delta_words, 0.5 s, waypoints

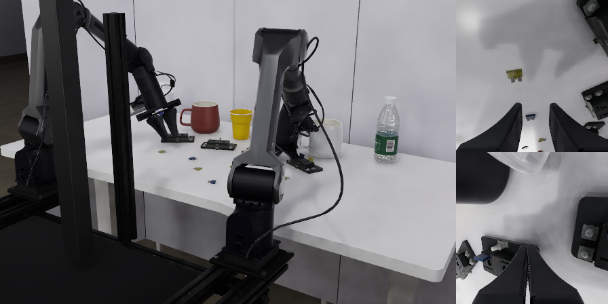R 127 481 1425, -18 79 58, 44 59 -68, 0. L -163 446 1489, 38 90 -20, 68 -13 72, 27. Camera 500, 0 32 95, 100 0 0

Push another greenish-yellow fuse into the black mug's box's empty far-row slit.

R right 0 L left 23 down 17 near 2 tipnear 6 ccw 4 tipleft 4 open 1
